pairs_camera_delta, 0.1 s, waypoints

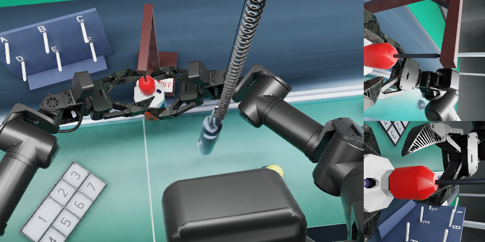R -105 -69 1129, -94 10 33, -1 -96 29, 80. L -84 -86 1059, 86 -26 44, 40 88 -26, 58. Camera 1217, 0 -29 -96

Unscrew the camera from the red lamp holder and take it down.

R: position x=-1 y=+0 z=+0 rotation rx=+0.4 ry=-0.6 rz=-2.9 grip=-13 | L: position x=-1 y=-5 z=+1 rotation rx=+0.2 ry=+3.4 rz=+11.7 grip=-8
